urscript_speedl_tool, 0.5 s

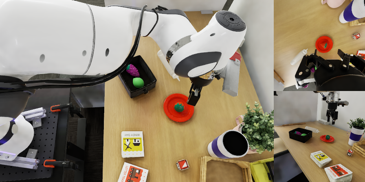R 220 617 296, 4 100 -3, -32 -2 -95, 88. Camera 777, 2 90 44, 100 -2 0

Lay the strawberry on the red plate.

speedl(in_tool([0.000, 0.001, 0.001, 0.00, 0.00, 0.00]), a=5)
rq_move(0)
